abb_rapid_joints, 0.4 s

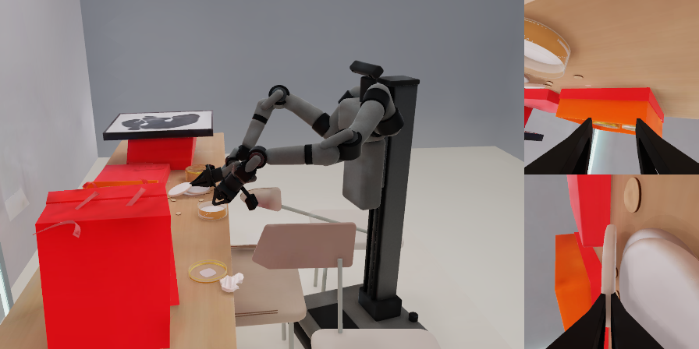R joints 54 159 42 -109 -114 -21 -42, 600 -316 41, 93 -18 -31, -30 6 -95, 4. L joints -58 30 -48 -72 -121 -44 19, 599 94 132, 44 -51 -74, 62 77 -16, 35. Camera 992 1643 804, -32 -88 -34, -94 34 0
T_ROB_R: MoveAbsJ [53.8,159.2,42.1,-109.2,-113.8,-20.6,-42.2], vmax, fine, tool0;
T_ROB_R: g_MoveTo 3.7;
T_ROB_L: MoveAbsJ [-57.6,29.7,-48.4,-71.8,-121.2,-44.1,19.1], vmax, fine, tool0;
T_ROB_L: g_MoveTo 34.8;

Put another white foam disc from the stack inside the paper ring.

T_ROB_R: MoveAbsJ [52.1,158.5,41.8,-111.1,-114.0,-21.1,-42.0], vmax, fine, tool0;
T_ROB_R: g_MoveTo 3.9;
T_ROB_L: g_MoveTo 36.2;
